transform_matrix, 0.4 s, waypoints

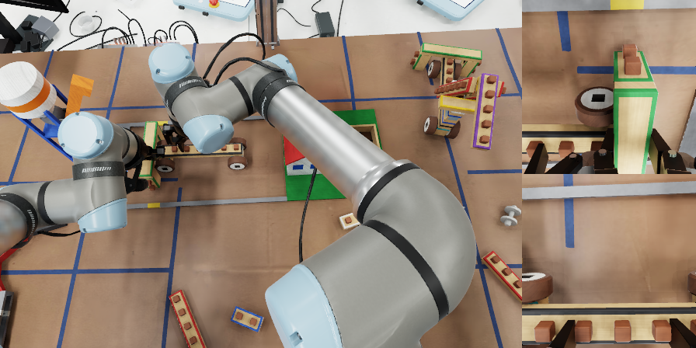R 609 180 69, 0 6 -100, 3 -100 -6, 77. L 580 306 89, 35 7 -94, -3 100 6, 31. Camera 192 -19 828, 41 5 -91, 0 -100 -5
right matrix: 1.000 0.026 -0.002 0.609 0.026 -0.998 0.062 0.180 0.000 -0.062 -0.998 0.069; gripper: 0.077
left matrix: -0.937 -0.033 0.348 0.580 -0.011 0.998 0.066 0.306 -0.350 0.058 -0.935 0.089; gripper: 0.031

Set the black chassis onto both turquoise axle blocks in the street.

right matrix: 1.000 0.025 -0.001 0.609 0.025 -0.998 0.062 0.180 0.001 -0.062 -0.998 0.069; gripper: 0.037
left matrix: -0.937 -0.033 0.347 0.580 -0.011 0.998 0.065 0.306 -0.349 0.057 -0.935 0.084; gripper: 0.000
